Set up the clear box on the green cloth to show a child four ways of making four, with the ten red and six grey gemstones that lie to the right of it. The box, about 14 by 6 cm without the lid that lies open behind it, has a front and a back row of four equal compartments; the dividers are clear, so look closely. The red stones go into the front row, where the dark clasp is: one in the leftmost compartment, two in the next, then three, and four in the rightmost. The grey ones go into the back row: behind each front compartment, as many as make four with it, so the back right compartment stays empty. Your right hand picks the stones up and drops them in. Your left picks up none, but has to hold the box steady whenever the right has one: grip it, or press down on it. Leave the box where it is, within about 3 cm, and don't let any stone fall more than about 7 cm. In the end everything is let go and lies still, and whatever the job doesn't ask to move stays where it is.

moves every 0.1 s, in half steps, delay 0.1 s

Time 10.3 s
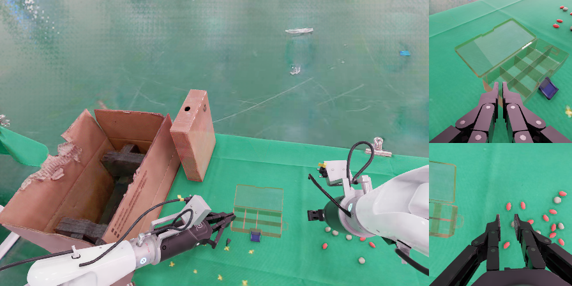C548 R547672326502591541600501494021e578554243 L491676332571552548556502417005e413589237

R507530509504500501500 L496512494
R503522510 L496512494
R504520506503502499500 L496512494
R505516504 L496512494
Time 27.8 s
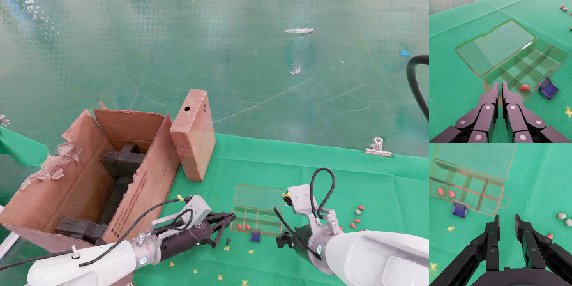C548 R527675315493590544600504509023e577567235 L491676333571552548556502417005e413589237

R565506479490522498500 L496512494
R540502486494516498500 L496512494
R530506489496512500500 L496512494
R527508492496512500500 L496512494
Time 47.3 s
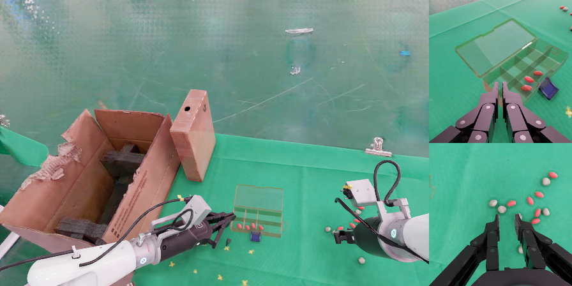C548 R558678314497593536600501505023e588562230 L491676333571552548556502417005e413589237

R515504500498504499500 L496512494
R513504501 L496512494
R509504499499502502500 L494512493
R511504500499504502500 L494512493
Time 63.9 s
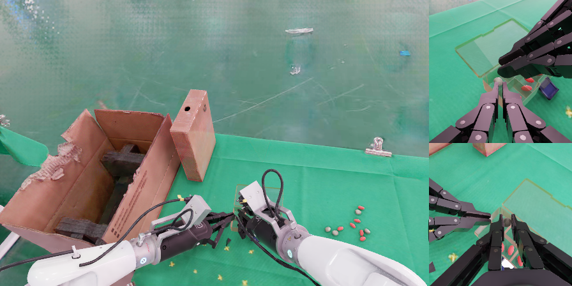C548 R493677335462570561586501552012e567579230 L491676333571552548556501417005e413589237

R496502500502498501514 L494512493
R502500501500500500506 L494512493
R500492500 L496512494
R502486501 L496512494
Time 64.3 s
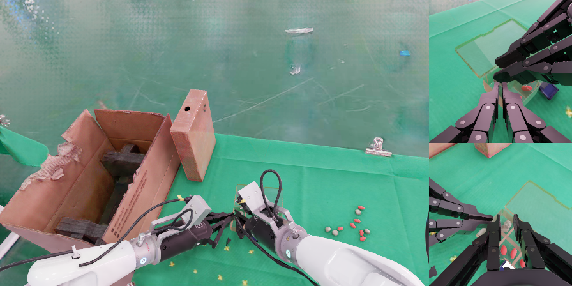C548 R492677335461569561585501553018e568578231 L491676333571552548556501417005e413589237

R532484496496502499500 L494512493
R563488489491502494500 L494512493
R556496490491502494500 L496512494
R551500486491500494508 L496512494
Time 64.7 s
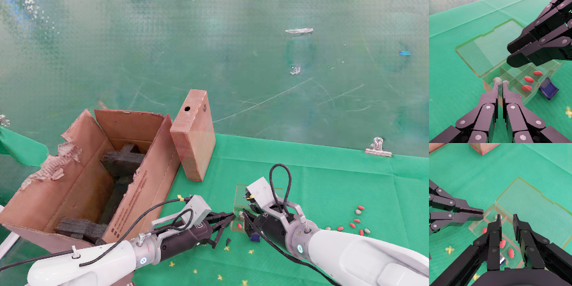C548 R502674333464573558585501552019e574572232 L491676333571552548556501417005e413589237

R558500480490500494508 L494512493
R571500484488502493505 L494512493
R568502482488500493500 L496512494
R568500482487500495500 L496512494
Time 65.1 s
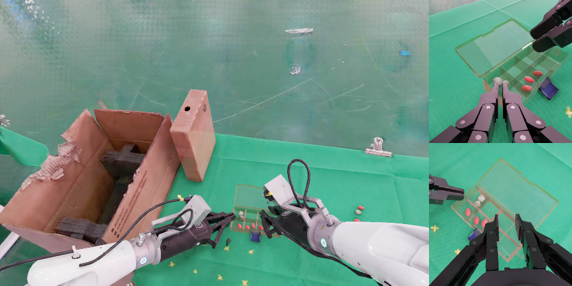C548 R513674330467579552585501553025e580566234 L491676333571552548556501417005e413589237

R568502482487502495500 L494512493
R569504485488504493500 L494512493
R570506483488502493500 L496512494
R568504482490502494500 L496512494
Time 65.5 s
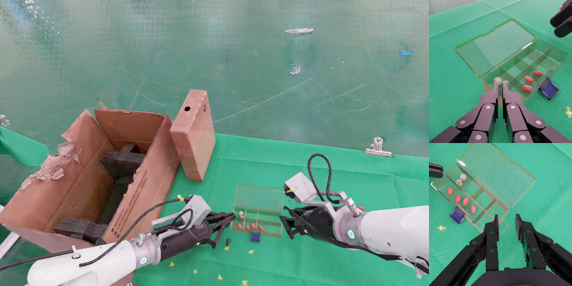C548 R527675326471584545585501553025e584560235 L491676333571552548556501417005e413589237

R570504483489504496500 L494512493
R567506484487502495500 L494512493
R561504488489504496500 L496512494
R535500495494502498500 L496512494
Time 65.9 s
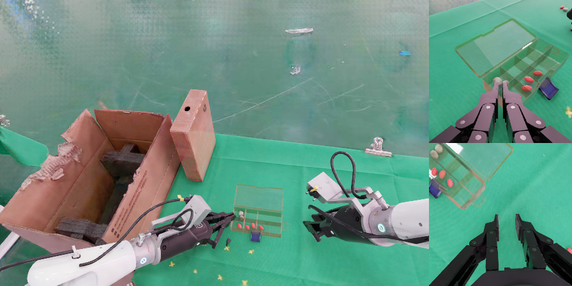C548 R541676322476589538585501552025e586557235 L491676333571552548556501417005e413589237

R526506495494500498500 L494512493
R530508495494502498500 L494512493
R525508497496502499500 L496512494
R519506497496500499500 L496512494
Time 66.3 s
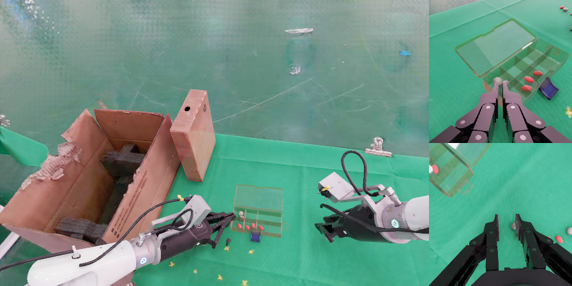C548 R547678321478591535585500552025e586556236 L491676333571552548556501417005e413589237

R514504497 L494512493
R511504500497502501500 L494512493
R513504501496502499500 L496512494
R510504497 L496512494
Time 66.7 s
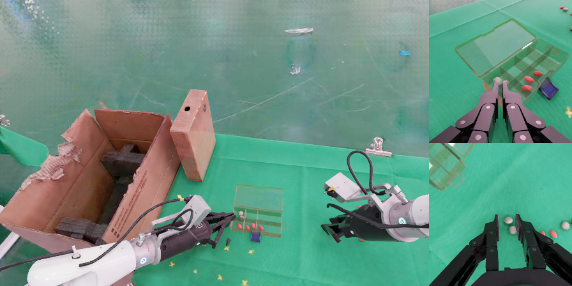C548 R551679320479592533586501551025e585556237 L491676333571552548556501417005e413589237

R509502499 L494512493
R510504497498500499500 L494512493
R505502498 L496512494
L496512494
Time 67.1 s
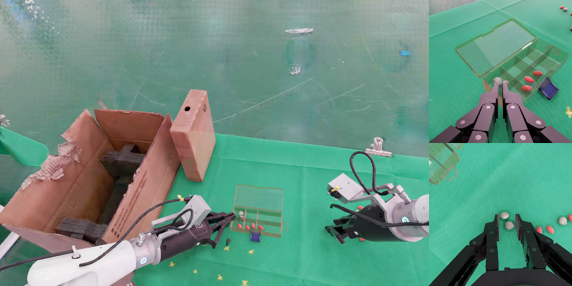C548 R552680320480593532585500552025e584556237 L491676333571552548556501417005e413589237

R497498503 L494512493
L494512493
L496512494
L496512494
L494512493
L494512493
L496512494
L496512494
R496516505 L494512493
R494532510 L494512493
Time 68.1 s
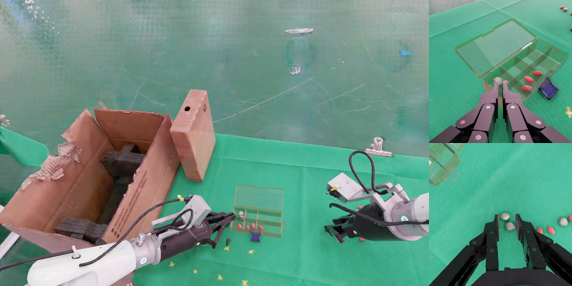C548 R552681321480593532585500552025e582557238 L491676333571552548556501417005e413589237

R491532507 L496512494
R491522507 L496512494
R495514507 L494512493
R496508505 L494512493
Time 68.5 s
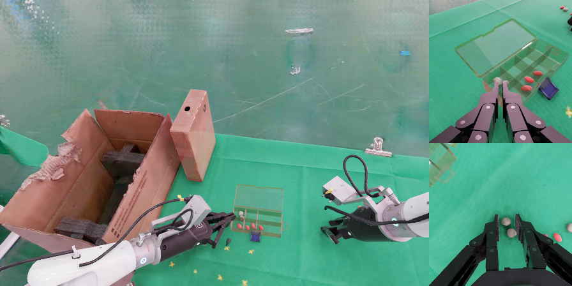C548 R551686322480593532585501552025e577560240 L491676333571552548556501417005e413589237

R499504504500502500476 L496512494
R499502502500502500476 L496512494
R500502500500500500487 L494512493
R503502499500500500488 L494512493
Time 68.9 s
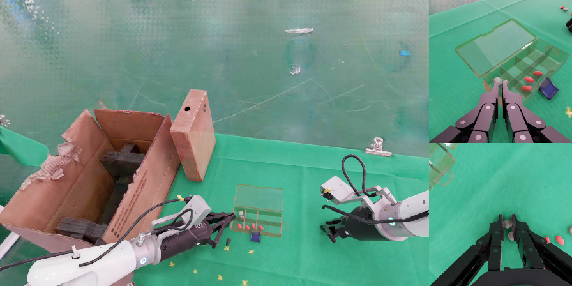C548 R551686322480593532586501552013e576560240 L491676333571552548556501417005e413589237

R500502500500500500488 L496512494
R501502498500500500488 L496512494
R494482500 L494512493
R485464500 L494512493
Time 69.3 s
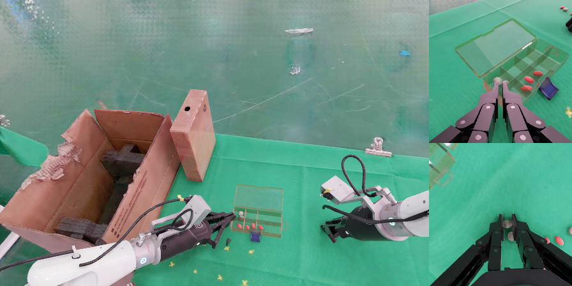C548 R549685322479592532586502551013e576559240 L491676333571552548556501417005e413589237

R486470503 L496512494
R489488500 L496512494
R490494498 L494512493
R491494501 L494512493
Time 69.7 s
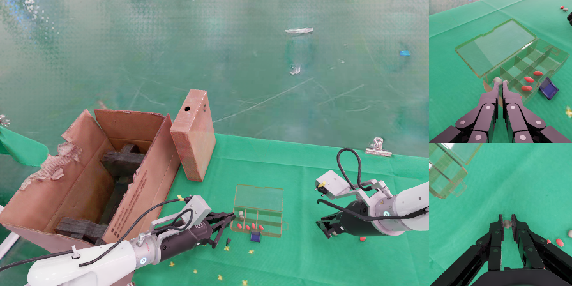C548 R546680323479592532586501551013e579557241 L491676333571552548556501417005e413589237

R489494500 L496512494
R490494498 L496512494
R489494500 L494512493
R494498500 L494512493
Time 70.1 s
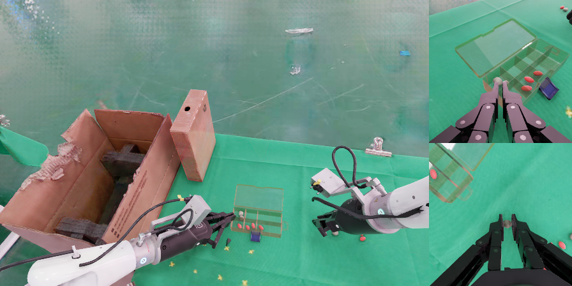C548 R543678323479592532586501551013e579556241 L491676333571552548556501417005e413589237

L496512494
L496512494
L494512493
L494512493
L496512494
L496512494
L494512493
L494512493
R476492505505500504490 L496512494
R450482512509500506490 L496512494
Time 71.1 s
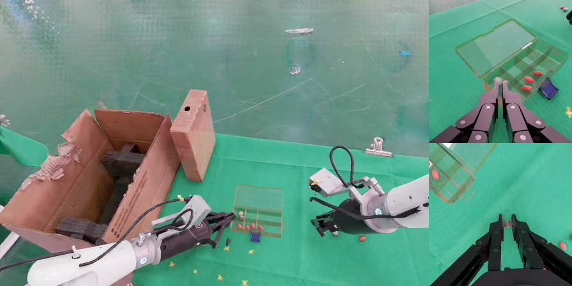C548 R541678324479592533586501551013e579556241 L491676333571552548556501417005e413589237

R438486516510498506490 L494512493
R434492519512496507490 L494512493
R433494516512498507490 L496512494
R458496509507498503490 L496512494
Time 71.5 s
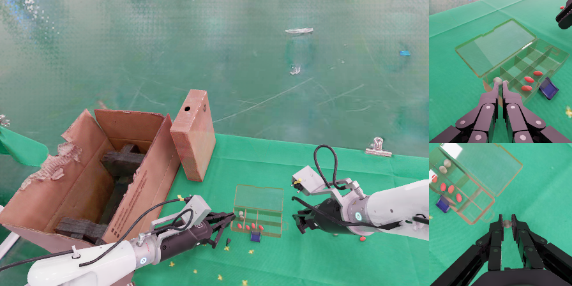C548 R527675327474588540586502551013e579557240 L491676333571552548556501417005e413589237

R456498512507498503490 L494512493
R442498515510500506490 L494512493
R423498514512498507490 L496512494
R455500510507498503490 L496512494
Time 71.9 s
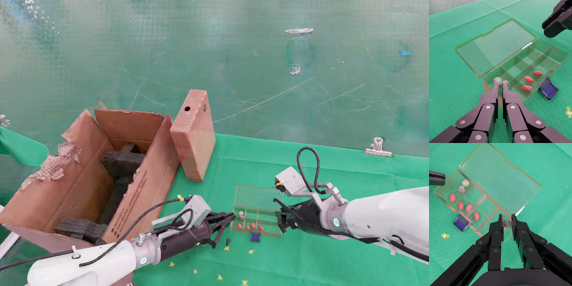C548 R516675330471584546586502551013e577560240 L491676333571552548556501417005e413589237

R454500512507496503490 L494512493
R441500517510498506490 L494512493
R427502516511498509490 L496512494
R457500511509500506490 L496512494
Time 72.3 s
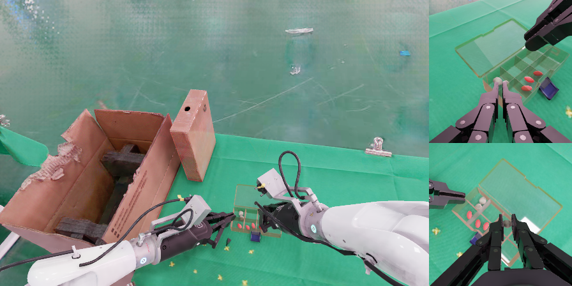C548 R504675333466579551585502553013e571565239 L491676333571552548556501417005e413589237

R458502513509500506490 L494512493
R442506520510500506490 L494512493
R443510514509500506490 L496512494
R461510510507498503490 L496512494
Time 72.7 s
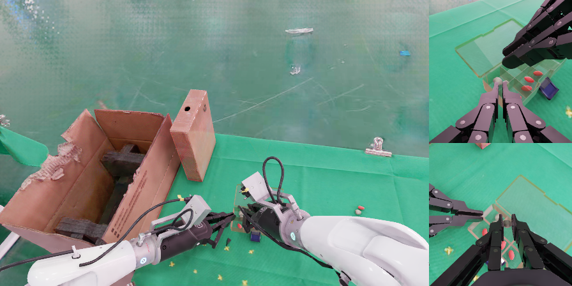C548 R494677336464575555584501554013e566570238 L491676333571552548556501417005e413589237

R486510507 L494512493
R494506504 L494512493
R499502502501502503514 L496512494
R500500500499502502506 L496512494
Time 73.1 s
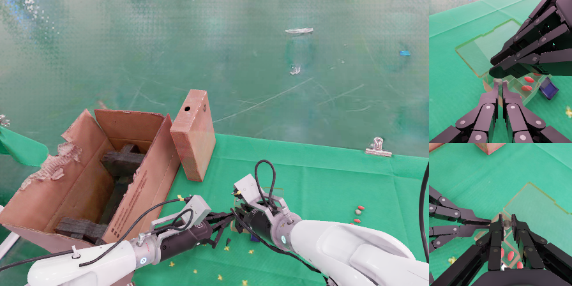C548 R492678337463574556584501554015e564572238 L491676333571552548556501417005e413589237

R500492500 L494512493
R499484502 L494512493
R489486474502496501500 L496512494
R480488449502492501500 L496512494
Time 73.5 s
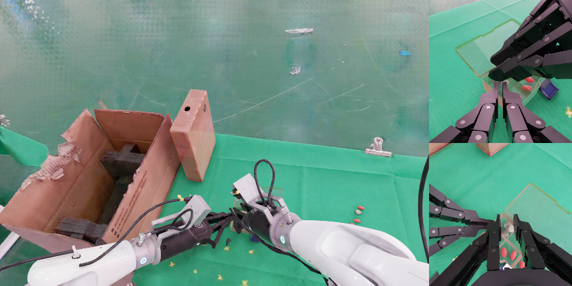C548 R491675335462573557584502554019e566573236 L491676333571552548556501417005e413589237

R488500461 L494512493
R473508450499494502508e508528471 L496512494
R462514429499492502508e508538458 L496512494
R462520424497492501507 L496512494
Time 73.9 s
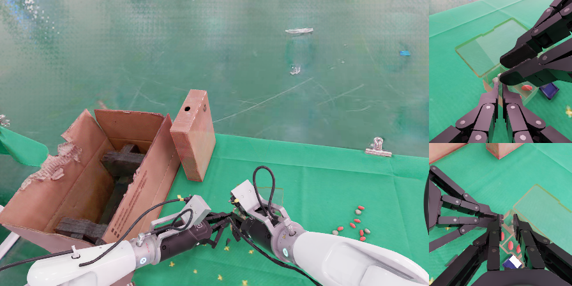C548 R491673330461572557582500557022e570575232 L491676333570552548556501417005e413589237

R500500500500500500500 L497512492
R500500500500500500500 L497512492
R499480519 L499512493
L497512492
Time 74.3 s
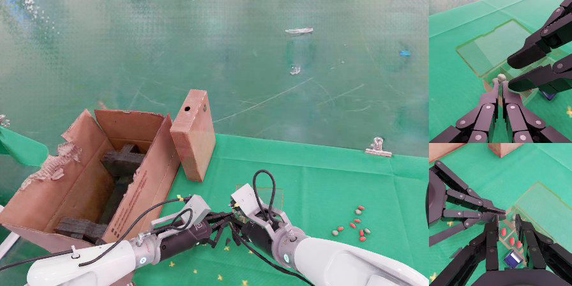C548 R490673329461572558582499557025e571576231 L491676333570552549556502417005e413589237

R496502499 L497512492
R496500499 L497512492
R496500499 L497512492
R522498494496510500500 L497512492
R550496488489522500500 L497512492
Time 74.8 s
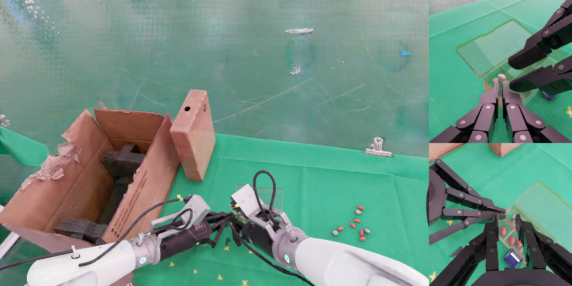C548 R491672328462572558584501555025e571576230 L491676333570552549556502417005e413589237

R572498488488528497500 L497512492
R578502488488528497500 L497512492
R553504491490518498500 L497512492
R555504492490520498500 L497512492
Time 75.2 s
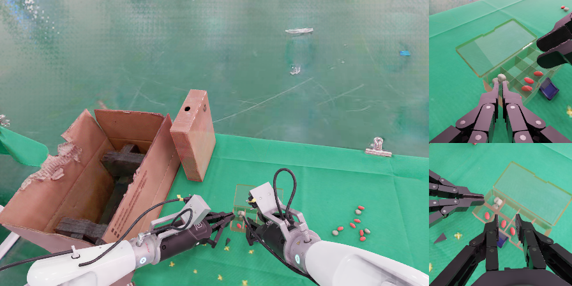C548 R505673326473578557592503539025e573578228 L491676333570552549556502417005e413589237

R563500489489526500500 L497512492
R551502491492518499500 L497512492
R554506489490520498500 L497512492
R564504487486526498500 L497512492
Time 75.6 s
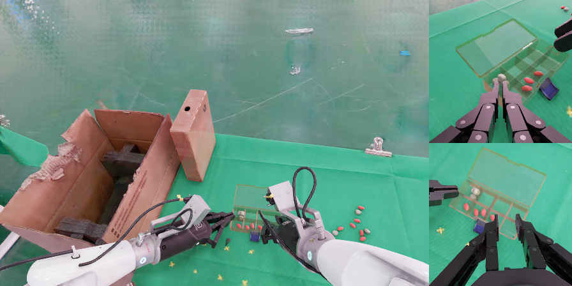C548 R518673323484583554598505521025e574577228 L491676333570552549556502417005e413589237

R547500491490518498500 L497512492
R544502492492518499500 L497512492
R559506487489526500500 L497512492
R551504492492520499500 L497512492
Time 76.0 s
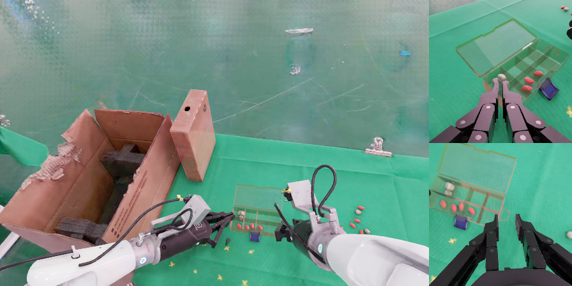C548 R527674321492586550600505507025e574576229 L491676333570552549556502417005e413589237

R549506490492520499500 L497512492
R560508485488526502500 L497512492
R549506490491520501500 L497512492
R547506491492520499500e502482516 L497512492
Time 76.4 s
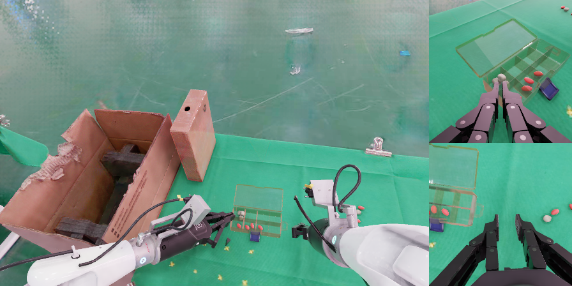C548 R538675319499589545600505492025e574574231 L491676333570552549556502417005e413589237

R549510490489520500500e501480520 L497512492
R549510490490518498500 L497512492
R527506492494512500500 L497512492
R517506496496508500500 L497512492
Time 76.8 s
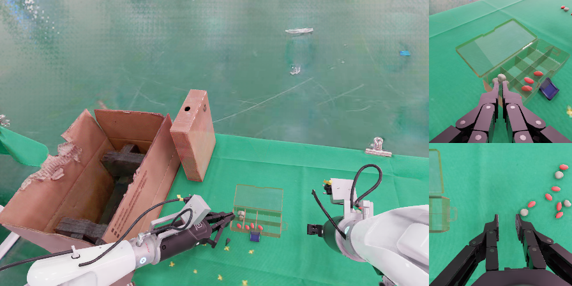C548 R547677317506592540598503479025e574571233 L491676333570552549556502417005e413589237

R520510497496510500500 L497512492
R521510496496512500500 L497512492
R514508497496510500500e499486513 L497512492
R512506498496506500500e501484513 L497512492
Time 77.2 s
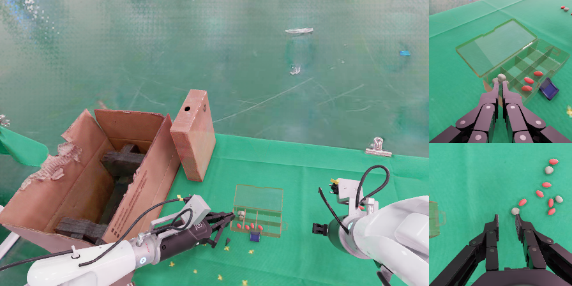C548 R551678317509593536596502472025e573571234 L491676333570552549556502417005e413589237

R512506498497504501500 L497512492
R512508498497506501500 L497512492
R514508497496508500500 L497512492
R507504499 L497512492
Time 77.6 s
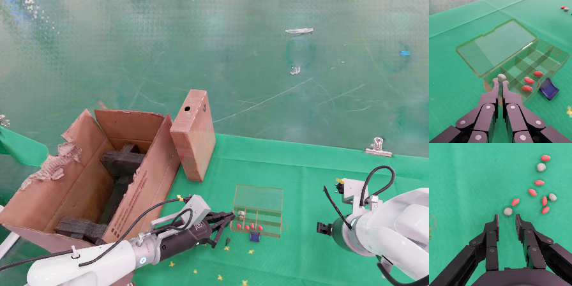C548 R554680316510594534595501468025e573569236 L491676333570552549556502417005e413589237

L497512492
L497512492
L497512492
L497512492
L497512492
L497512492
L497512492
L497512492
R502516505 L497512492
R504532510 L497512492
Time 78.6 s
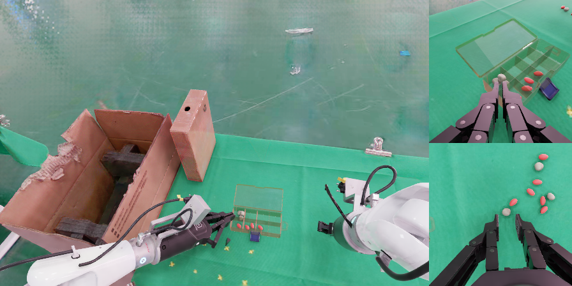C548 R555681317510594533595501467025e572569237 L491676333570552549556502417005e413589237

R501530509 L497512492
R498520510 L497512492
R501514509 L497512492
R500510504 L497512492
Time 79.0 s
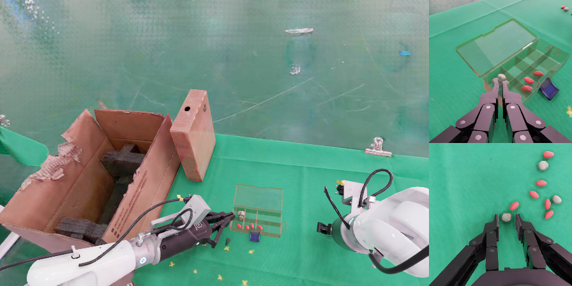C548 R555686318510594533594502467025e569570237 L491676333570552549556502417005e413589237

R499506502500500500475 L497512492
R499502502500500500475 L497512492
R496502499500500500486 L497512492
R494502498500498500489 L497512492
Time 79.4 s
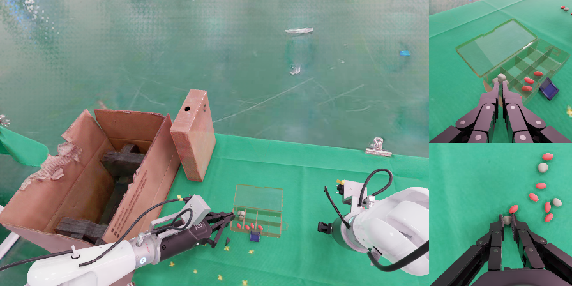C548 R555686319510594533594501467013e569570237 L491676333570552549556502417005e413589237

R496502499500498500489e506494502 L497512492
R497502497500500500489 L497512492
R489484500 L497512492
R482466501 L497512492
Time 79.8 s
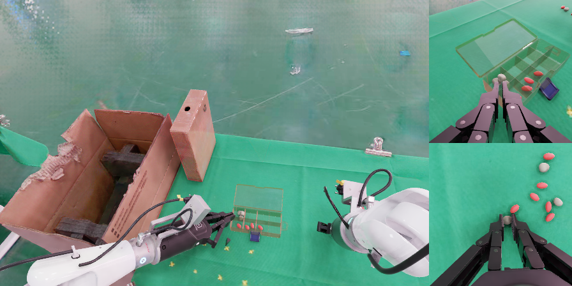C548 R554686318510594533594502467013e569569238 L491676333570552549556502417005e413589237

R480468507 L497512492
R481482505 L497512492
R481490503 L497512492
R485490505 L497512492
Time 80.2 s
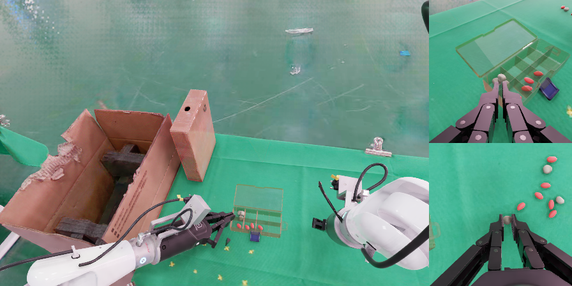C548 R550681319510594533594502467013e568567240 L491676333570552549556502417005e413589237

R486490503 L497512492
R488490504e500484511 L497512492
R487490506e499484513 L497512492
R489492506 L497512492
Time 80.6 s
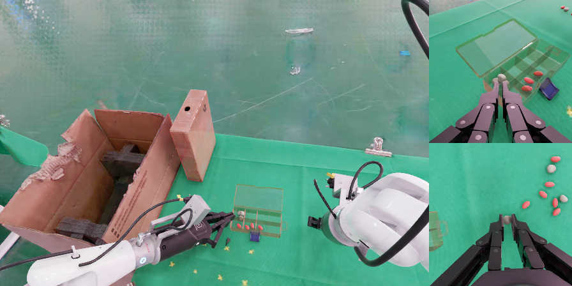C548 R548679320510594533594501467013e567566241 L491676333570552549556502417005e413589237

R493498501 L497512492
L497512492
L497512492
L497512492
L497512492
L497512492
L497512492
L497512492
R485492505504490500490 L497512492
R468486509508482501490 L497512492
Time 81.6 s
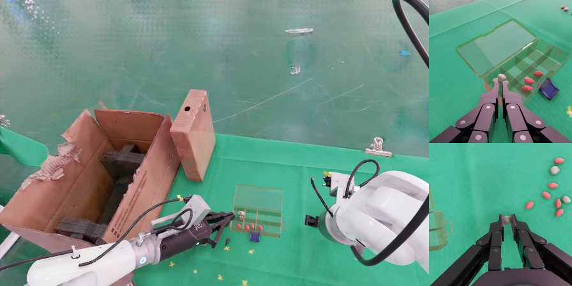C548 R546678320509593535595502470013e568565241 L491676333570552549556502417005e413589237

R449486514513476501490 L497512492
R438488520514472502490 L497512492
R456494512510482502490 L497512492
R460496514511482500490 L497512492
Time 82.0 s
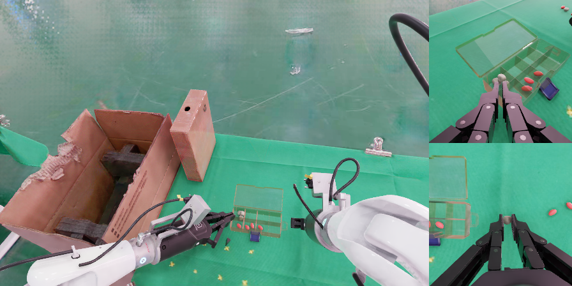C548 R536676323502590543599505486013e570568238 L491676333570552549556502417005e413589237

R443496518513474501490 L497512492
R454496512510480502490 L497512492
R458496513510482502490 L497512492
R446498517513474501490 L497512492
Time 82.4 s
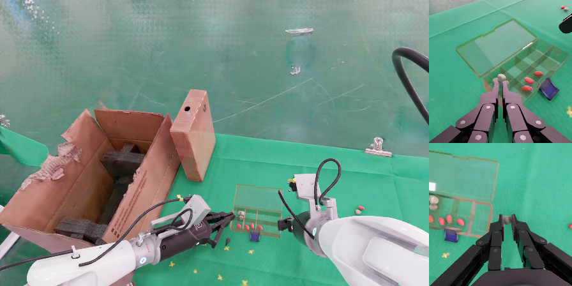C548 R524675326493586551600505505013e571570236 L491676333570552549556502417005e413589237

R454496512510482502490 L497512492
R456498512510482502490 L497512492
R443500518514472502490 L497512492
R459500511510482502490 L497512492
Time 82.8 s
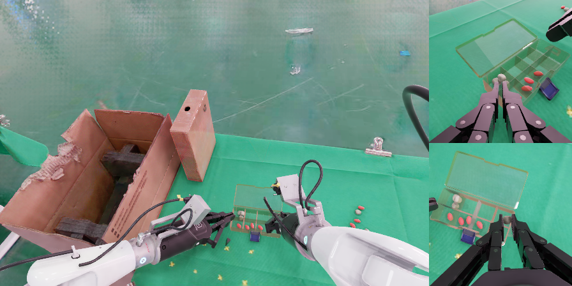C548 R514675329484582555598506520013e571572234 L491676333570552549556502417005e413589237

R461502512511484500490 L497512492
R442504520515474500490 L497512492
R453504509508480501490 L497512492
R466502510506486502490 L497512492
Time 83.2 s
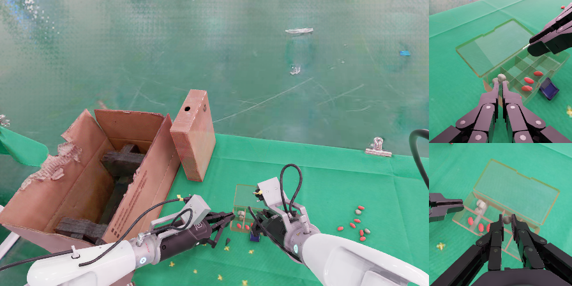C548 R506676331476578558594504534013e570574233 L491676333570552549556502417005e413589237

R462506515510482502490 L497512492
R463508511507486503490 L497512492
R476510505504490501490 L497512492
R487506506504494501490 L497512492
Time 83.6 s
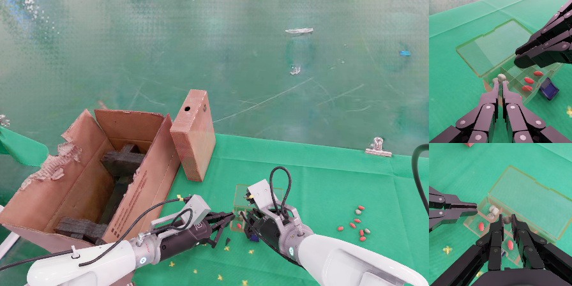C548 R500678333470575559590502543013e569574233 L491676333570552549556502417005e413589237

R494502504 L497512492
R497500501502498501514 L497512492
R499496502500500500506 L497512492
R501492503 L497512492
